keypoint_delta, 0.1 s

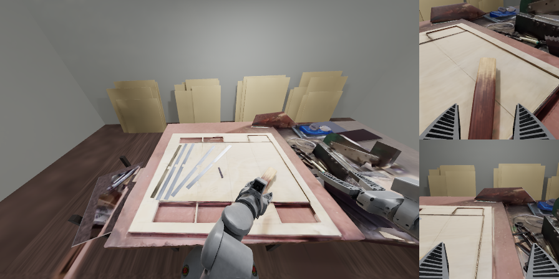R 508 431 293, -1 35 94, 100 1 1, 119. L 226 538 294, 55 57 61, 74 0 -67, 79. Base. Camera 632, -2 62 79, 100 3 0

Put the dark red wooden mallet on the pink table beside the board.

R501500500505501501496500501 L502500502504500497498499503
